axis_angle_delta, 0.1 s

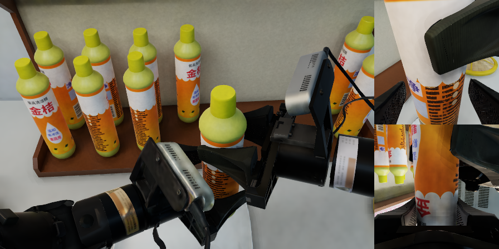R 271 -2 261, 43 88 -20, -90 44 1, 45. L 267 -14 192, 48 -85 -19, -87 -49 -1, 77. Camera 22 32 550, 69 0 -72, -1 -100 -1

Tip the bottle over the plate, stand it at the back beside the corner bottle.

right position: -0.1 0.1 0.4; rotation: 0.95 -0.28 0.16 0.9; gripper: 0.0
left position: -0.1 0.3 -0.4; rotation: 0.60 0.74 0.31 1.1; gripper: 7.9
